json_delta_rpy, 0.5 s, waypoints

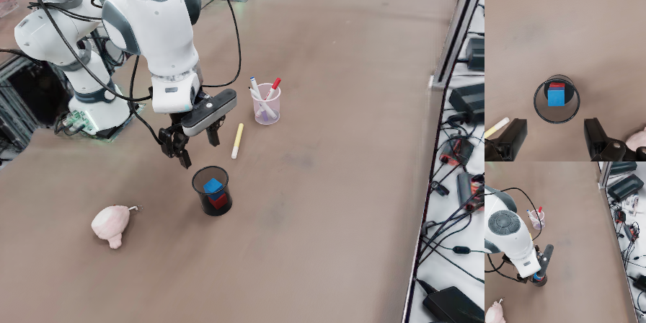R 511 -179 191, 0 0 -100, -33 -94 0, 64. Camera 883 -596 744, -37 57 -74, 90 43 -12

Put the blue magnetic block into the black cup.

{"done": true}
